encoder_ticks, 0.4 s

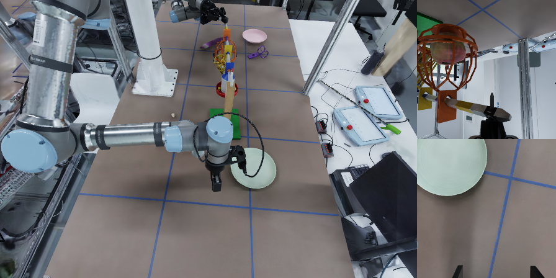R joints 83 -101 107 -90 132 -2, 414 -770 207, -1 -5 -100, 19 -98 4, 87. L joints -18 -95 -115 -176 -57 160, 424 171 352, 74 -66 -14, 67 75 0, 18. Camera 406 -1129 996, -2 57 -82, 100 7 2
2995,896,3265,1028,3545,2020,87,1843,968,737,46,1403,3874,18

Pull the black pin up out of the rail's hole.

2973,896,3445,859,3528,2170,65,1805,1009,624,148,1358,3859,0
